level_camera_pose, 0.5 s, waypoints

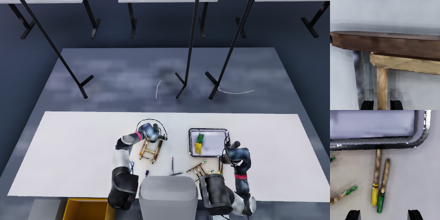R 427 1236 333, 5 99 10, 100 -4 -5, 45. L -100 1379 579, 8 97 22, -30 24 -92, 12. Camera 1400, -1 85 53, 100 1 0
R607809333505599510600496495045 L475845395508597522470524408012

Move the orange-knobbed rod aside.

L475832394509597522470523408012
